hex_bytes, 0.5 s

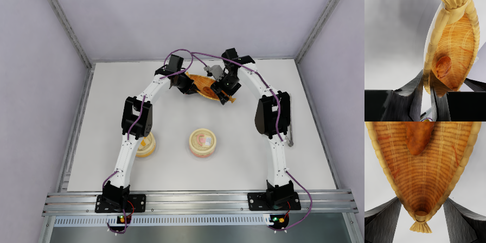R 186 904 636, -24 96 16, 64 4 76, 61. L 51 921 698, 57 74 35, 60 -67 45, 7. Camera 968, -2 87 49, 100 2 0

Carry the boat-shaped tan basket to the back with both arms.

7D67F689E8067FB80416180F7918667FD80E80C8B3
